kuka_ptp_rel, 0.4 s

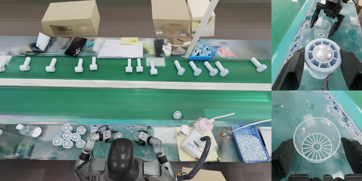R joints -4 -31 12 -27 0 26 55, 202 -62 23, 29 76 -58, 93 -37 -1, 69. L joints 1 45 10 -40 -25 32 -68, 179 77 110, 17 -90 -41, -98 -19 2, 47. Camera 28 -44 1109, 46 1 -89, 6 -100 1

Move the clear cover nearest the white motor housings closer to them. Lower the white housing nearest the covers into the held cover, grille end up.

R: PTP_REL {A1 1.56, A2 4.23, A3 -2.03, A4 14.45, A5 4.13, A6 -20.79, A7 1.88}
R: GRIP(70.1)
L: PTP_REL {A1 -20.09, A2 -9.94, A3 -20.68, A4 9.84, A5 2.86, A6 3.65, A7 5.95}
L: GRIP(1.8)
